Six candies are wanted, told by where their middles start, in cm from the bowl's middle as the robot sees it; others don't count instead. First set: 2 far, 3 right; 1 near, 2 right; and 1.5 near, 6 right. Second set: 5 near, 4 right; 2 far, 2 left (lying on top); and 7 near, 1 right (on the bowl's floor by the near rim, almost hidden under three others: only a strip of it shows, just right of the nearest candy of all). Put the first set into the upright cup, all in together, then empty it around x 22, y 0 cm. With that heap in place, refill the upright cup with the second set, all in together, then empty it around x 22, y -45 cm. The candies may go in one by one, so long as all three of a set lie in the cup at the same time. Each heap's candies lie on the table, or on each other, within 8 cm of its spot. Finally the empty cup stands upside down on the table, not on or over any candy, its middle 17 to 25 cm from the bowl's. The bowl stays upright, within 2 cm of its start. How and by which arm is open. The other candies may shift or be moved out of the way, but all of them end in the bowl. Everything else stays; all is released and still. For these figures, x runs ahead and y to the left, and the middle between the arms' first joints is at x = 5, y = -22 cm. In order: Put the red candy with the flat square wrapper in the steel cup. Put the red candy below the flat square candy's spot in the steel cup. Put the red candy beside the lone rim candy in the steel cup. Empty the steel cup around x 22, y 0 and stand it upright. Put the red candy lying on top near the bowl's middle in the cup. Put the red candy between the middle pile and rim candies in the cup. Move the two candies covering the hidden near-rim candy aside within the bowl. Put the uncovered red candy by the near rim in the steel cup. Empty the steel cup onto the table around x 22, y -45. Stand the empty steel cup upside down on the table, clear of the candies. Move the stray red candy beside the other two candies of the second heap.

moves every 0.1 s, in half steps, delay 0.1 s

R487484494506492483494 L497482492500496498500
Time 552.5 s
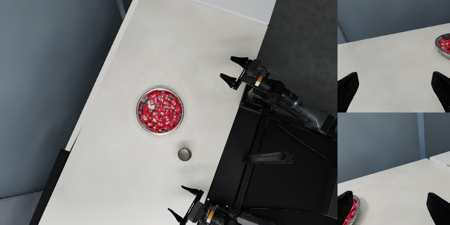C580 R562806360415516550552526581100 L506820222417528548553510584100

R474468487512482468495 L494464487501490496500
R453450480522468451489 L491444479501486496500
R437440478530460440491 L489436475501484494500
R421448480536454435487 L489436477503484492500
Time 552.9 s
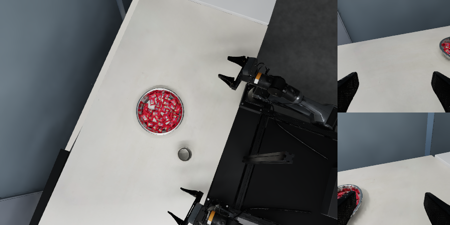C580 R557801358414530542547514587090 L505814220415529544548510587100

R411456483536450433491 L489436477505484491500
R401472485536446435488 L489438477505484491500
R393484482534442437491 L491438479505484491500
R386502475533440441488 L491436479505484491500
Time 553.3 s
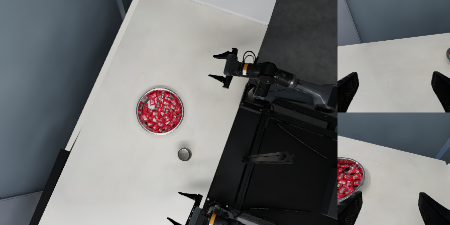C580 R542793356421555527520483596074 L503803216412531537541508591100

R381514473531438443492 L491436479505484491500
R381530469531436445488 L491436481505484491500
R381544467531434447491 L491438481505484489500
R386564463530434450488 L492438483505486489500
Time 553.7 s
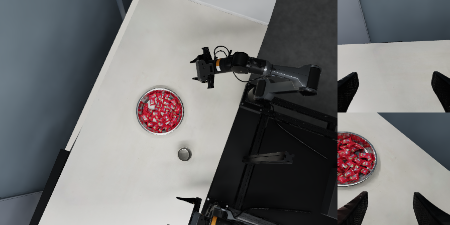C580 R519798350439579510474468591057 L502791211410534527530505595100

R392570458528434452492 L492438485505488491500
R401584455526434454490 L492444485505488491500
R409592452525434456493 L492450487505488493500
R421602450521436459490 L495470493505492493500
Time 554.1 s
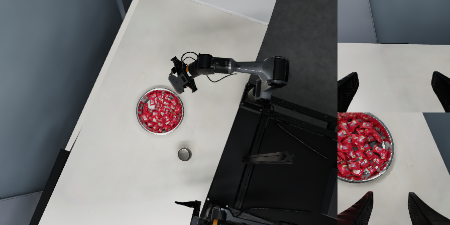C580 R501812343459591502435470570044 L501781208409537521523502597100

R430606447519436461493 L496486499
R445608447517440463491 L496496503
R455606447516442466494 L497498504
R470586460512454472494 L497498504
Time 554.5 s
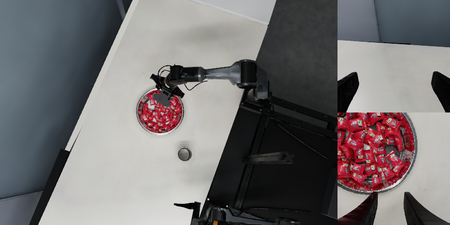C580 R491828335477597499413480546034 L501780207409538520522501598100

R482564470509466479500 L496498503
R492534483507480489500
R497512492503488496500
R500500498502494498500
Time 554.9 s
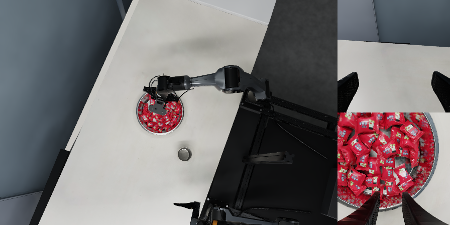C580 R488839330488599500405488529030 L501779208410538520522500598100

hold
hold
hold
hold
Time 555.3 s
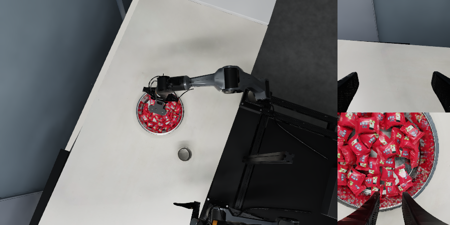C580 R488839330488599499405488528030 L501779208410538520522500598100

hold
R498522500501500496500
R496542499501500492500
R496566497500502488500
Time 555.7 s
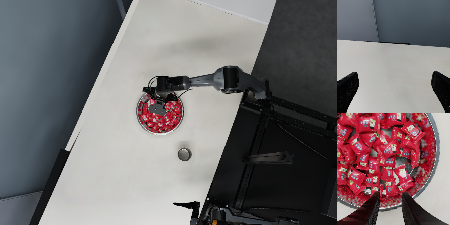C580 R487841330490599500404490528030 L501779208410538520522500598100

R496578497500502486500
R494572497500504488500
R493564495501504490500
R495550495501504494500
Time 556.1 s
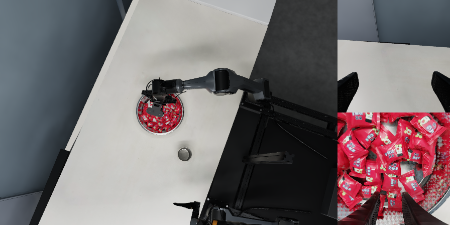C580 R487854330498600500404498528030 L501779208410538520522500598100

R496542497501502494500
R498536498
R496534499499502496500
R498522498
